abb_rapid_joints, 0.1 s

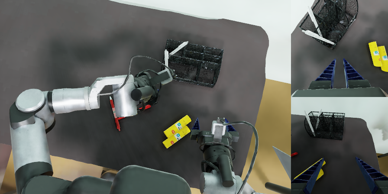R joints 24 -13 8 -134 -13 49 -94, 335 -216 90, 79 14 -60, 18 -98 1, 103. L joints -58 42 -60 -104 47 66 67, 413 17 101, 35 -33 -88, -78 -63 -7, 28. Camera 191 5 1278, 15 3 -99, 22 -98 0
T_ROB_R: MoveAbsJ [24.1,-12.8,7.8,-134.0,-12.7,49.1,-94.5], vmax, fine, tool0;
T_ROB_R: g_MoveTo 103.4;
T_ROB_L: MoveAbsJ [-57.8,41.5,-60.4,-104.0,46.5,66.2,67.4], vmax, fine, tool0;
T_ROB_L: g_MoveTo 27.8;

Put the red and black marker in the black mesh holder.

T_ROB_L: MoveAbsJ [-59.8,40.0,-61.7,-102.4,51.0,70.8,68.8], vmax, fine, tool0;
T_ROB_L: g_MoveTo 28.0;
